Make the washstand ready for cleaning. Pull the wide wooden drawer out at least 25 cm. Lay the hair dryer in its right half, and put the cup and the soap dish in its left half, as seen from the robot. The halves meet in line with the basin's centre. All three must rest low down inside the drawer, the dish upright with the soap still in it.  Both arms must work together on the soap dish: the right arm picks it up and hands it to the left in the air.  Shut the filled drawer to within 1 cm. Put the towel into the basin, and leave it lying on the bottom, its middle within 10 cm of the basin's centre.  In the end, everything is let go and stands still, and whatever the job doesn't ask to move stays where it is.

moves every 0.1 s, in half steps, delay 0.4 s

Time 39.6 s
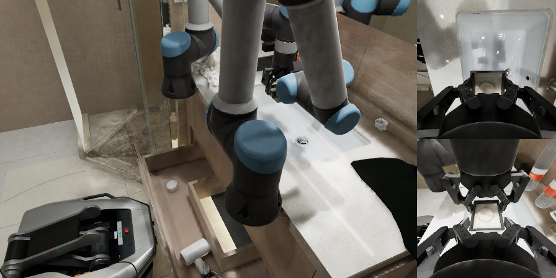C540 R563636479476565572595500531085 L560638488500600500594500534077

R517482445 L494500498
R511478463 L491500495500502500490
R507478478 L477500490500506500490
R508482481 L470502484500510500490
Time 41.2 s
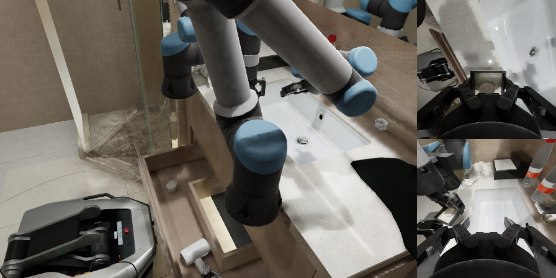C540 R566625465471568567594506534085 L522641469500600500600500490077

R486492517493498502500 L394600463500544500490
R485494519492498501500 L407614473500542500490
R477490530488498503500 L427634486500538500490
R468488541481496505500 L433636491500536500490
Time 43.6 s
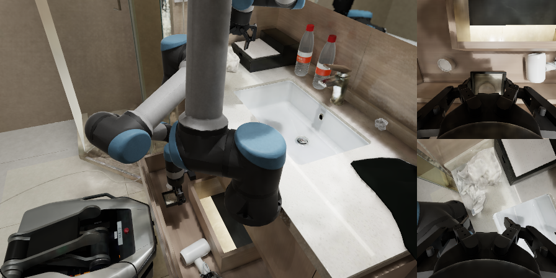C540 R519612530488598517599513496085 L460767469500600500535500406077

R465500541498512493500 L500500503
R476502527498508496500
R489504511
R495504503
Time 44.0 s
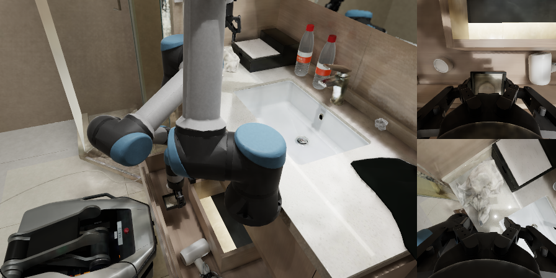C540 R509611544499599514598503481085 L460771469500600500535500406077

hold
hold
hold
hold
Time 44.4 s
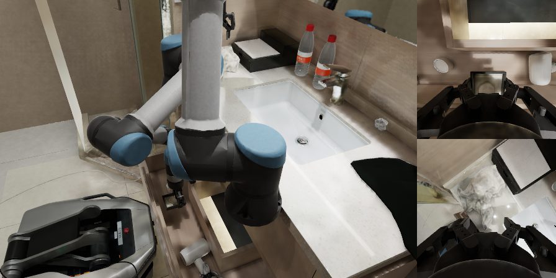C540 R505611548503599514597500477085 L460771469500600500535500406077

R497512495494500501500 L500512500
R496522489489502501500 L501522498
R494552478479502504500 L501554498
R495574471472502506500 L500576500
R492596468471502508500 L502598501
R495604471474502507500 L502602501
R496610476483502505500 L500590500
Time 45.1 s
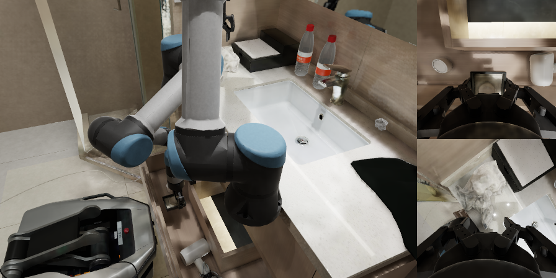C540 R505614547502600509597500476085 L460774469500600500535500406077

R499612482490502503500 L500574500
R500596487 L500552500
R500582490 L501544498
R501558493 L501532498
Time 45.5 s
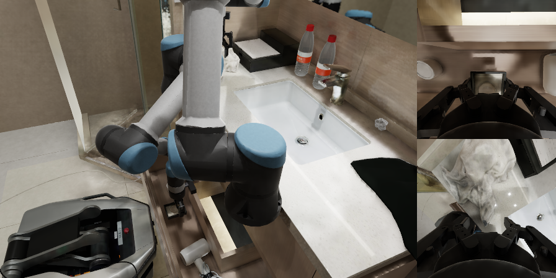C540 R503630541498600492597500475085 L460791469500600500535500406077

R499548494 L501526498
R501532496 L500516500
R501528496 L500512500
R500518497 L498506499
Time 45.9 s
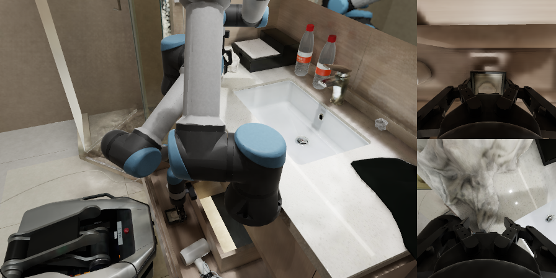C540 R503647539497599490597500475085 L460800469500600500535500406077

R501516498 L498504499
R501508498
R501506498
hold
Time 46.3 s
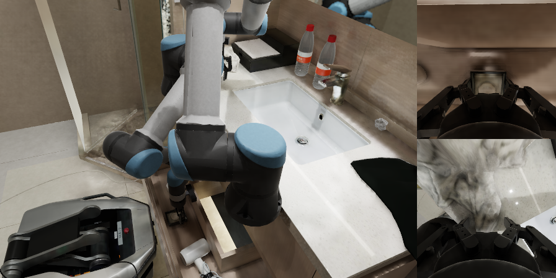C540 R503653538497599490597500475085 L460803469500600500535500406077

hold
R500502500500500500460 L501500498500500500514
R500502500500500500460 L501500498500500500509
R500502500500500500460 L500500500500500500509
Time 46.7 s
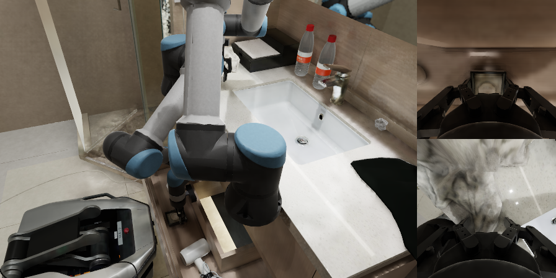C540 R503654538497599490597500475085 L460803469500600500535500406077

R500500500500500500460
R500500500500500500460
R501502498500500500460
R501502498500500500460
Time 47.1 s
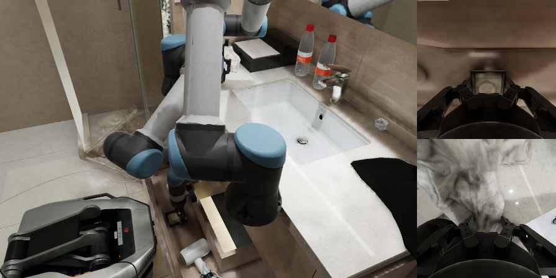C540 R503654538497599490597500475065 L460804469500600500535500406083

R501500498500500500460
R501500498500500500460
hold
hold
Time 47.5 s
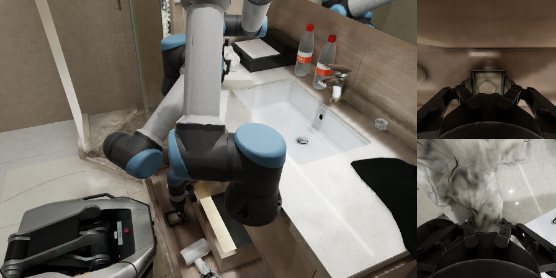C540 R503654538497599490597500475056 L460804469500600500535500406085

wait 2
L500486497
L500474497
L498436499
L500410500
L498376499
L500364497
